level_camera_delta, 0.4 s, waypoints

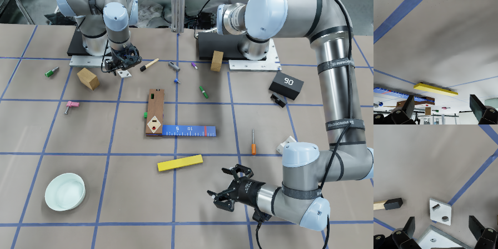R -242 766 723, -12 98 16, -79 0 -62, 87. L 129 738 223, -63 64 43, -57 0 -82, 87. Camera 803, 4 86 51, 100 -5 0

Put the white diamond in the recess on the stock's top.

R499501503500503501501 L500500500500500500501
